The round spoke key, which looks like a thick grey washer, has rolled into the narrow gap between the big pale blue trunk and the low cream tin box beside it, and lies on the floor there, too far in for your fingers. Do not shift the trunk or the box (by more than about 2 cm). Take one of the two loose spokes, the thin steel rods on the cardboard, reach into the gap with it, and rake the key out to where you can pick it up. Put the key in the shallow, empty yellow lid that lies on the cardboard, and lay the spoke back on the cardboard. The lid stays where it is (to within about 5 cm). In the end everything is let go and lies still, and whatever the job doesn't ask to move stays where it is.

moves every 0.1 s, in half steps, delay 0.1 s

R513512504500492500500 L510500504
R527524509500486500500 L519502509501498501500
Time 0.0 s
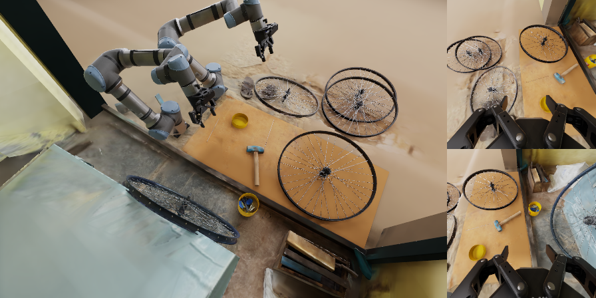C560 R487708407538588472442499419087 L570703522541587471441502419087

R563560524500466500492 L546502521502496504500
R594592534501448499492 L570502533503494506500
R624620546501430499485 L590502544503492506500
R643640555501418499485 L606504551504490507500
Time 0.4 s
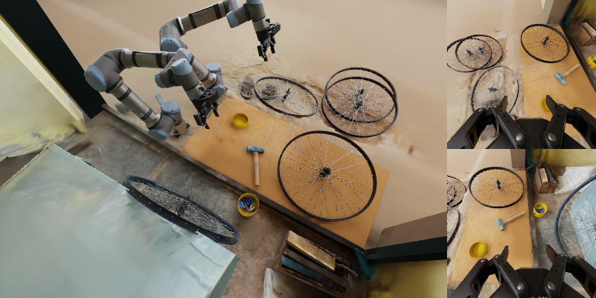C560 R493714409541588477452500412084 L574703524540587472442501419087

R653652559500410497486 L613504555504490507500
R659658562501408496487 L618504556504490507500
R660660563501406496486 L621504559503490508500
R662662564501406496487 L621504559503490508500
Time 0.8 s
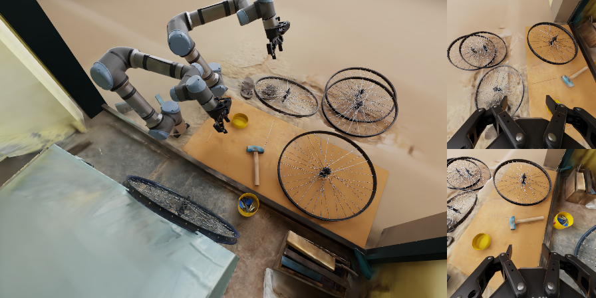C560 R511731416547588494486500401070 L587704530538589475445501417087

R662662564501406496485 L622504560505490510500
R662664564501404496486 L623506559506490508500
R660664566501404496486 L623506559506490508500
R660662563501404496487 L623506559504488507500
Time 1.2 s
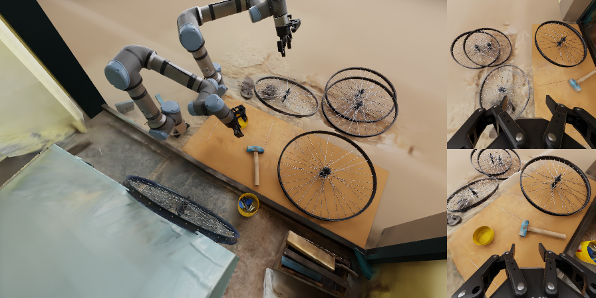C560 R531750423547588513526501403056 L602705537536591478448500414087

R660662563501404496486 L623506559504488507500
R660664563501406499487 L622506560503488508500
R660664563501406499486 L619504557503490508500
R659664562501406499486 L615504556503490508500
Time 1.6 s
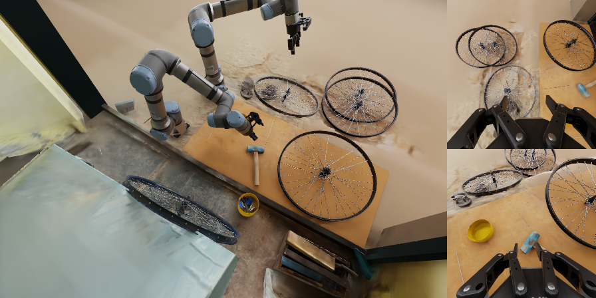C560 R551770431539587531561501421043 L616705544534592482452500412087

R652664561503408497487 L595504545504492507500
R645662557503412497488 L578504537503494506500
R610652543503432497493 L550502525503496503500
R577642532501452499494 L532502516
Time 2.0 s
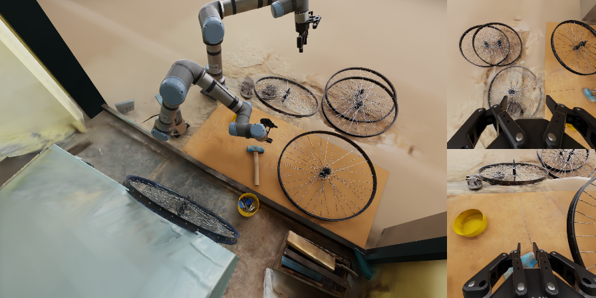C560 R569789438525586544587500450030 L628706549531594484455500411087

R544614520501472499500 L517500511
R523590511500486500500 L509500505
R511558505500494500500 L504498504
R506536503 L503498503
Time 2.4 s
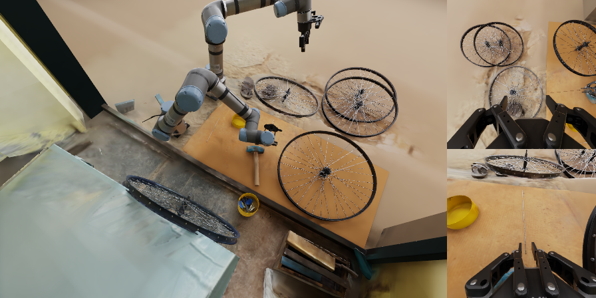C560 R576803441518586547593500464026 L631706551531594485456500410087

R503520503 L503498503
R501510501
R501506501
R500502500
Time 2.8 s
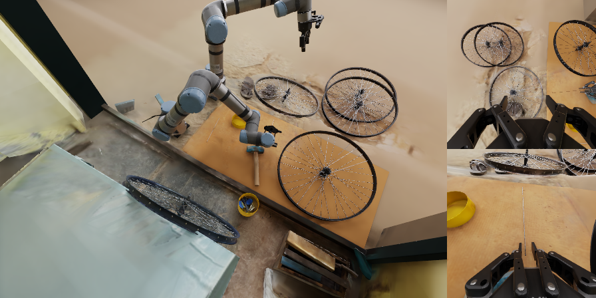C560 R577807441518586548593500464026 L631706551531594485456500410087

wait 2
R499496499
R499496499
hold
R500496500
R501496499
hold
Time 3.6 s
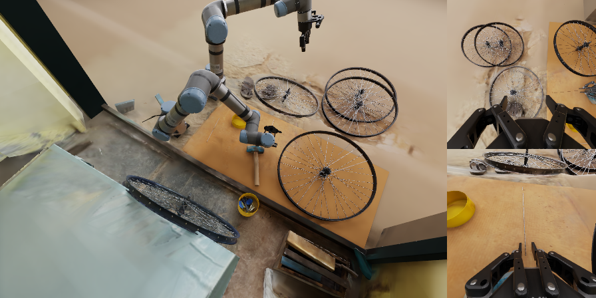C560 R577807441518586548593500464026 L631706551531594485456500410087

hold
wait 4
R499508504500500500485
R499514507500498500485
R498526511500498500485
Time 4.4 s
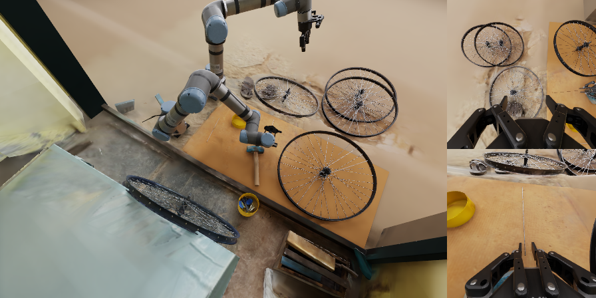C560 R577806441518586547593500464026 L631706551531594485456500410087

R495536514
R496536513
R496530510
R496522507
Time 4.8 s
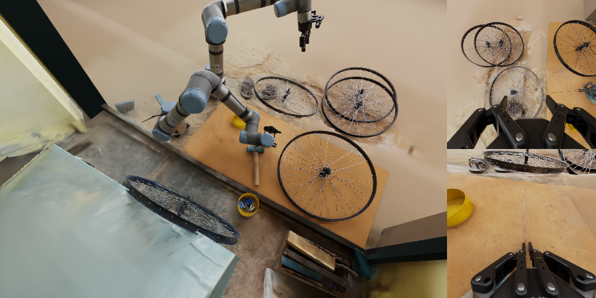C560 R577809442518586547594500465011 L631706551531594485456500410087

R497516506
R499510504
R499508504
R497506503
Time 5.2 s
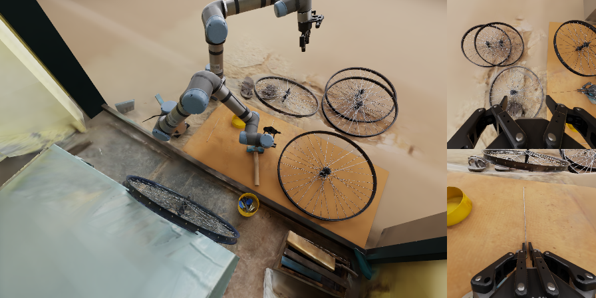C560 R577811442518586548594500465011 L631706551531594485456500410087

R497506503
R497504503
R497504503
R497504503
R497504503
R497504503
R497504503
R497504503
R497504503
R497504503
R497504503
R497502503
R497502503500500500489
R497502503500500500489
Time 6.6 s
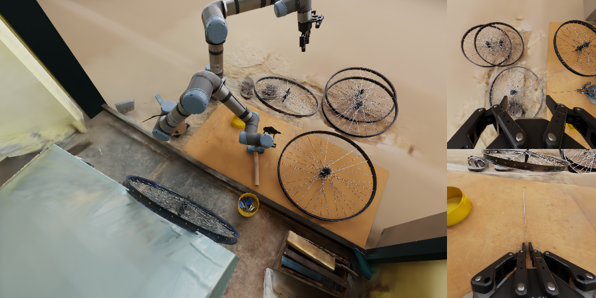C560 R577811442518586547594499465011 L631706551531594485456500410087

R497502503500500500489
R497502503
R500500500
hold
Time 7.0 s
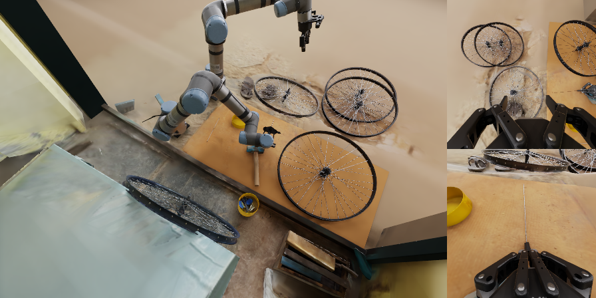C560 R576811443518586548594500465001 L631706551531594485456500410087

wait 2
R500492500
R501486499
R500468497
R498450496
R500444494
R500448494
R500460494
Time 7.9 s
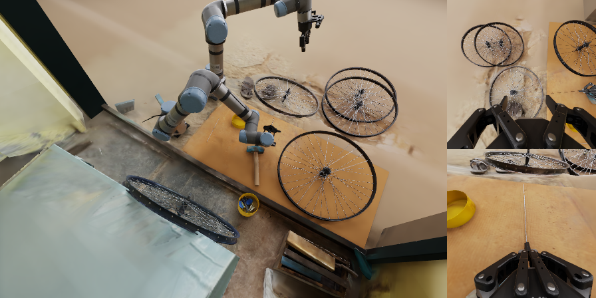C560 R576807443518586548594500465001 L631706551531594485456500410087

R500472494
R501482496
R501488496
R503492497
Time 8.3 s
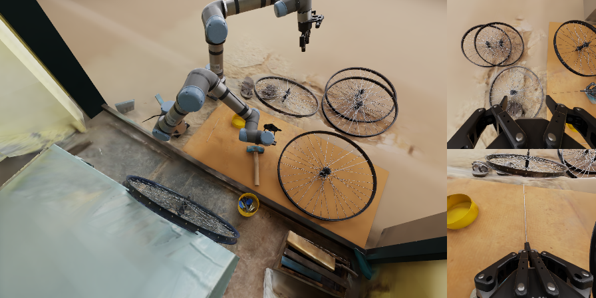C560 R576804442518586548594500465001 L631706551531594485456500410087

R501492499
R501496499
hold
hold
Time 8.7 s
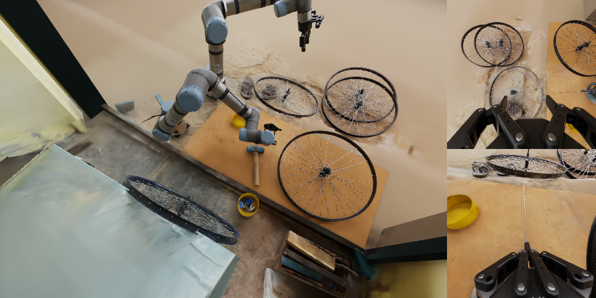C560 R576803442518586547594500465001 L631706551531594485456500410087

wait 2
R497484497497504503499
R496468493496508504499
R488420483488522510499
R481378474482532513499
R462340462478546518499
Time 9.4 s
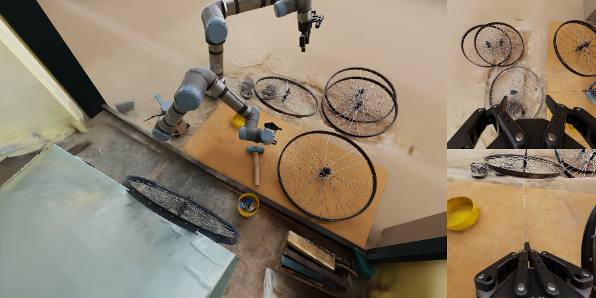C560 R576799441518587545592500461001 L631706551531594485456500410087

R445316451477558519499
R415314433481572523499
R390318418485584527499
R354340401495598531499
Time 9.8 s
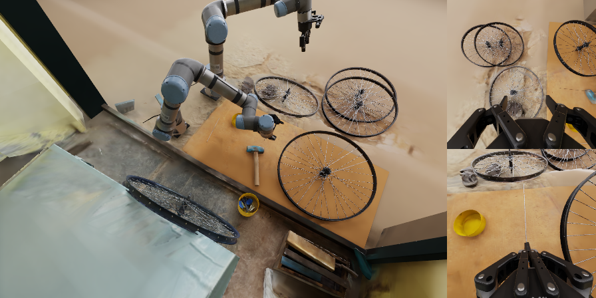C560 R570778435520593532581503441001 L631706551531594485456500410087

R327358389502610535499
R301378387510620536499
R283392389514628538499
R269404401514632538499
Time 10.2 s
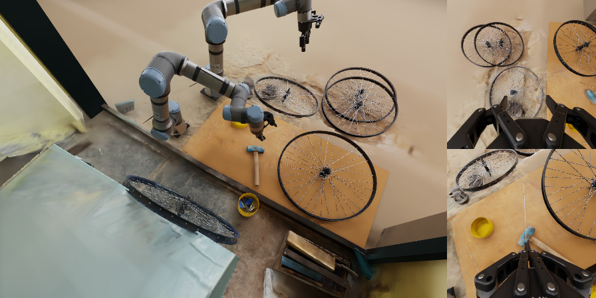C560 R551760422519595523547512413001 L631706551531594485456500410087

R261412410517634538499
R254422428517636538499
R251428441517636538499
R248436461517636538499
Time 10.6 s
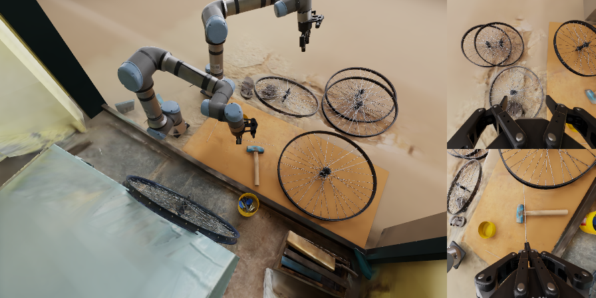C560 R523748410516597520491521403001 L631706551531594485456500410087

R246440475515636536499
R248448493515636536499
R248454508515638536499
R254464521515638534499
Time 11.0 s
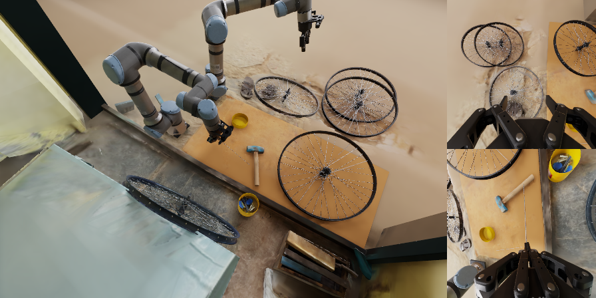C560 R492741406512598518437522425001 L631706551531594485456500410087

R258474530514638532499
R267490528512636525499
R277504524511636521499
R287524511507634513499
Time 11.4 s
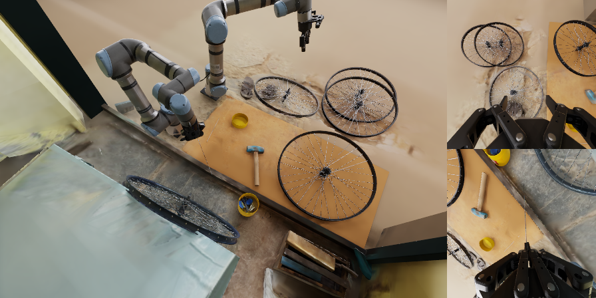C560 R463737408510598518405514474001 L631706551531594485456500410087

R295540499504634507499
R299558486499632499499
R300570473493632490499
R290582467484630485499
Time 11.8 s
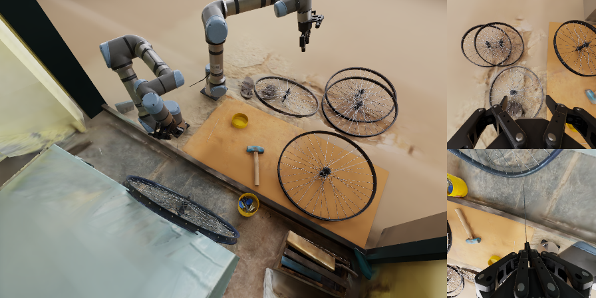C560 R438741408515598513405511529001 L631706551531594485456500410087

R278592461475628482499
R262596476467628483499
R248598491461626483499
R257590519460616487499
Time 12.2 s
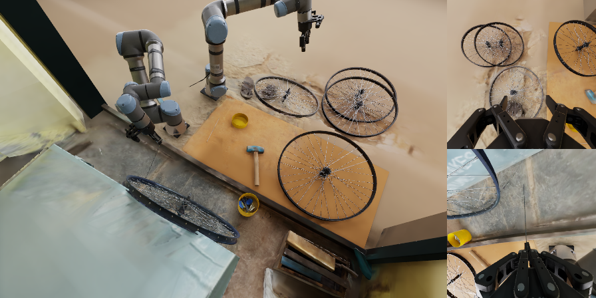C560 R408752403524596489439524576001 L631706551531594485456500410087

R271582539462608491499
R318564548469584495499
R361548548476566499499
R411530537486542500499
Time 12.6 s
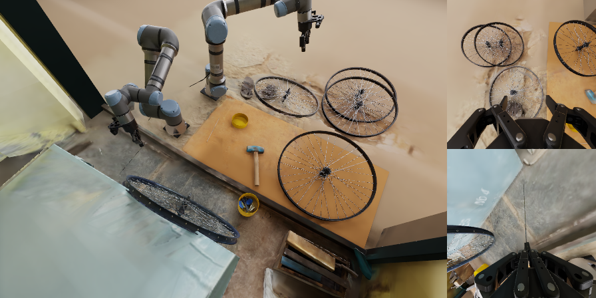C560 R382762407518592465476538589001 L631706551531594485456500410087

R448518523492524500499
R474510514496514502499
R487506507497506500499
R496504504
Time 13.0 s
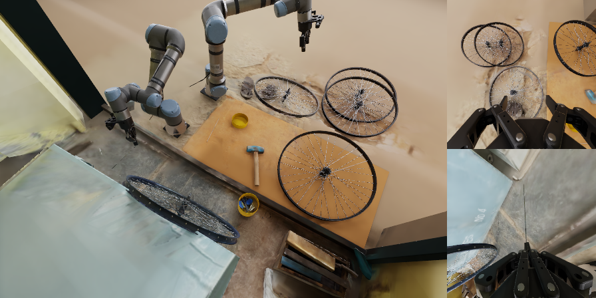C560 R376763409514591461485541590001 L631706551531594485456500410087

R499504501
hold
hold
hold
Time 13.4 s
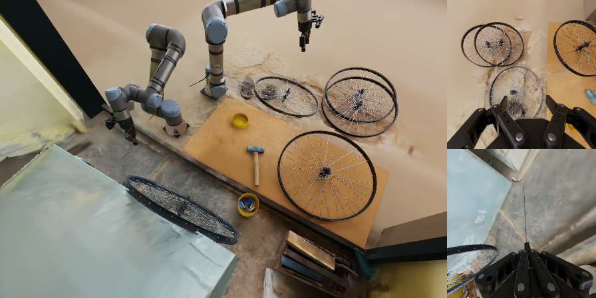C560 R375764410513591460486542590001 L631706551531594485456500410087

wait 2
R483494492500498494499
R466488484500494489499
R415472461495486473499
R371460442492480459499
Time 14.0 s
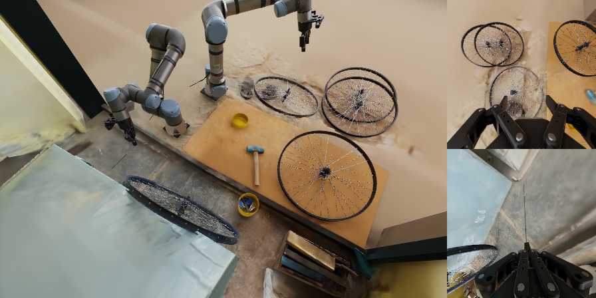C560 R374763409516590460486542590001 L631706551531594485456500410087

R324454419489474448499
R289452403485472440499
R268460391484470435499
R257468384484472433499
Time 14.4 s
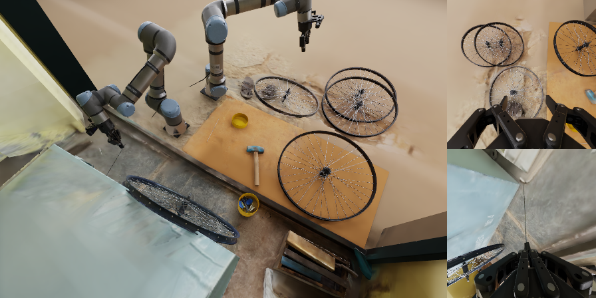C560 R356758400537584461485547587001 L631706551531594485456500410087

R277482372485480440499
R299492363487488447499
R336502351492500459499
R365508343495510468499
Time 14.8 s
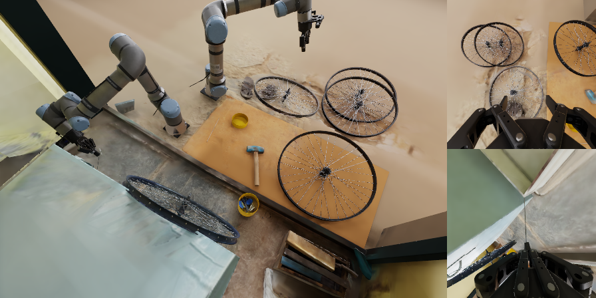C560 R327755382563567461491556583001 L631706551531594485456500410087

R386510335498516473499
R399512330499520477499
R407512327501522479499
R411512326502522480499
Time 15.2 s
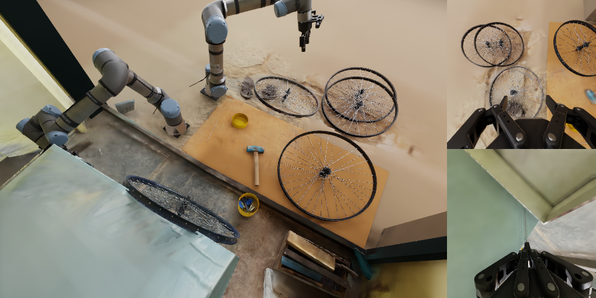C560 R315756365567561457502557582001 L631706551531594485456500410087

R420516340504520481499
R426520354502518483499
R452530402501512487499
R474538448501508493499
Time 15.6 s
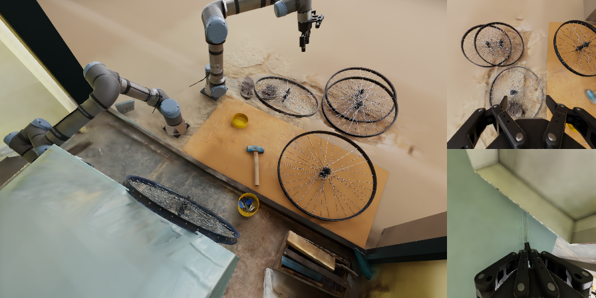C560 R305758345567556452513555582001 L631706551531594485456500410087

R498538493501504496499
R513536524
R530526553
R540516574
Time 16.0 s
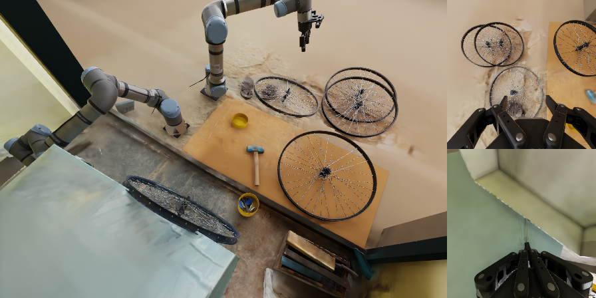C560 R303763342568554450517554582001 L631706551531594485456500410087

R547506591
R554502600
R555500604
R558498607
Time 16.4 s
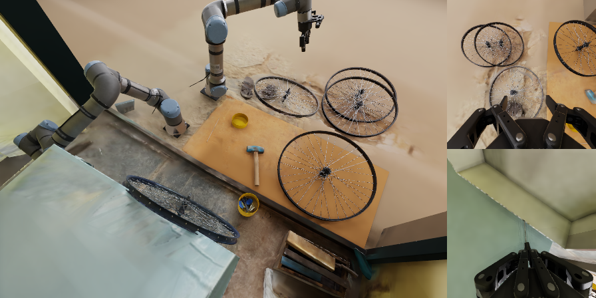C560 R310764353568554450517554582001 L631706551531594485456500410087

R558498607
R560498609
R560498609
R560498609
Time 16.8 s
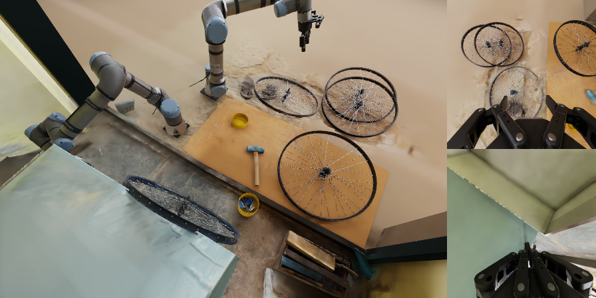C560 R316764364568554450517554582001 L631706551531594485456500410087

R560498609
R558498607
R558498607
R560500609
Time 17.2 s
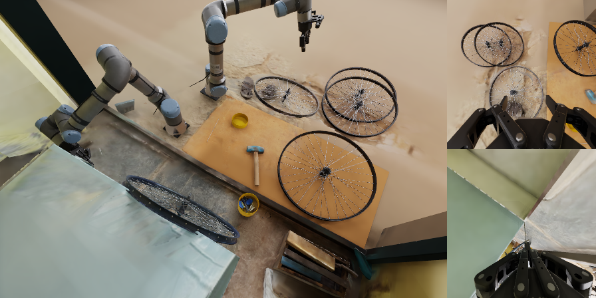C560 R323764377568554450517554582001 L631706551531594485456500410087

R560500609
R560500609
R560500609
R560500609
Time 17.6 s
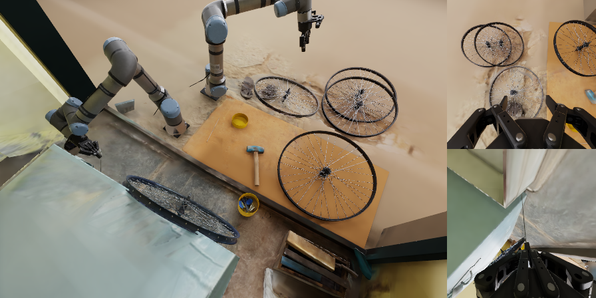C560 R330764390568554450517554582001 L631706551531594485456500410087

R558498607
R558498607
R543474579
R528452552
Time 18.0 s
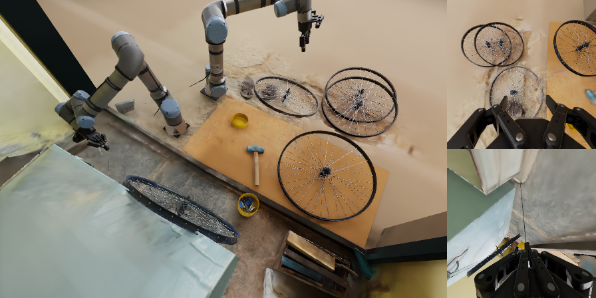C560 R337764403568554450517554582001 L631706551531594485456500410087

R526440549
R530434553
R527442553
R527454550
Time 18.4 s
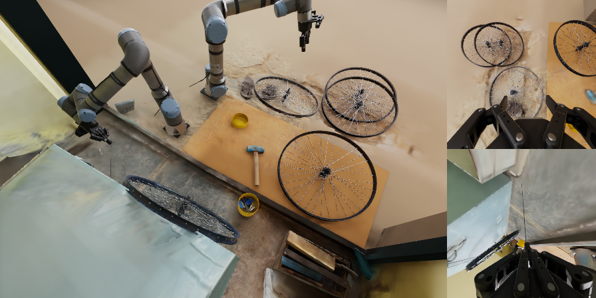C560 R341759409568554450517554582001 L631706551531594485456500410087

R520470538
R512482525
R508490515
R503494508
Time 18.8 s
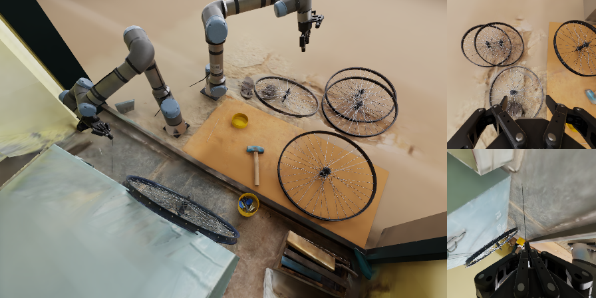C560 R344754414568554450517554582001 L631706551531594485456500410087

R502496504
R500496503
hold
hold
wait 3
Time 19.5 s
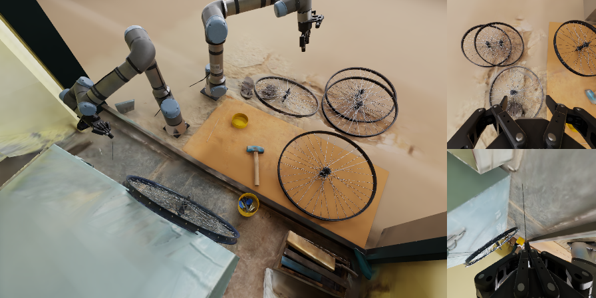C560 R344754415568554450517554582001 L631706551531594485456500410087

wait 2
R510504493502502504499
R518506487505504510499
R543514469515508525499
R567520453522510538499
R589526435531514554499
R607530422536518564499
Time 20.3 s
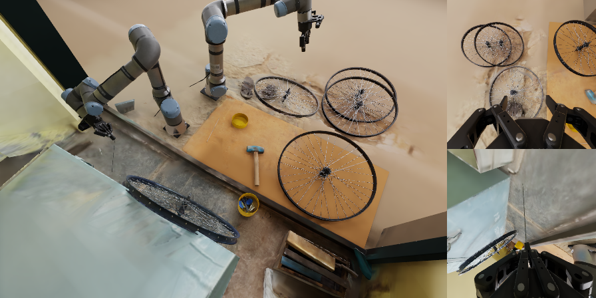C560 R348755412561563452514551585001 L631706551531594485456500410087

R611532417537520568499
R609530419536522567499
R589524432527518556499
R571518446521516545499
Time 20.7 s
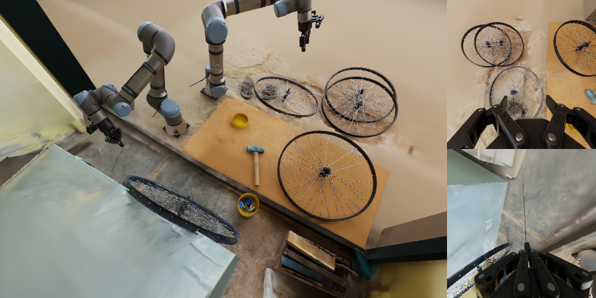C560 R361759402538584461507539592001 L631706551531594485456500410087

R546510463514510529499
R526506478508506518499
R514504488503504508499
R507504496
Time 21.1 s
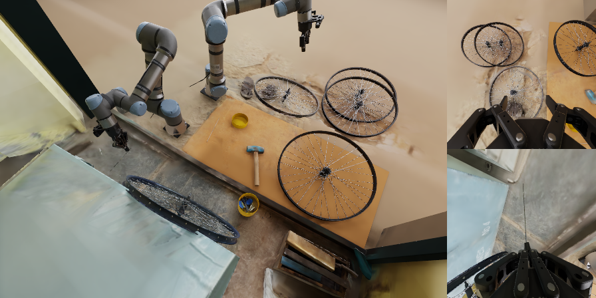C560 R368760397523591466506534594001 L631706551531594485456500410087

R504502498
R503502500
hold
hold
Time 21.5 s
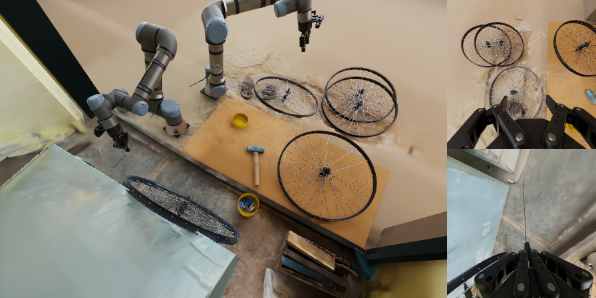C560 R368760397522591466507534594001 L631706551531594485456500410087

hold
hold
R484496496498494496499
R469490492494490492499
R423478482487478479499
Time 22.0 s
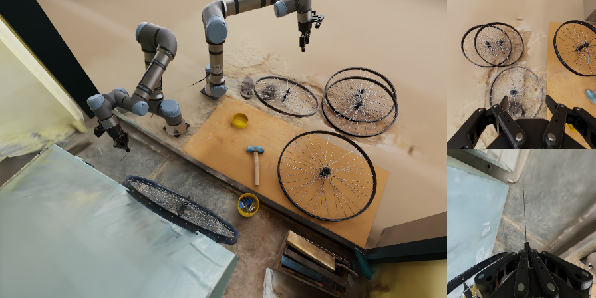C560 R368760397523591466506534594001 L631706551531594485456500410087

R382468474478468468499
R338464462470460458499
R305466453466454451499
R287474437463456449499
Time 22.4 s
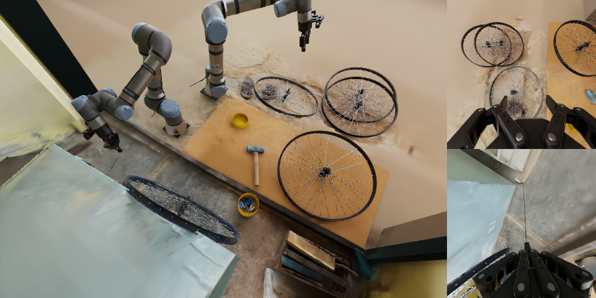C560 R354757393540584463497541591001 L631706551531594485456500410087

R280484425464460447499
R299496401470478453499
R322506382477492457499
R349512363486510462499
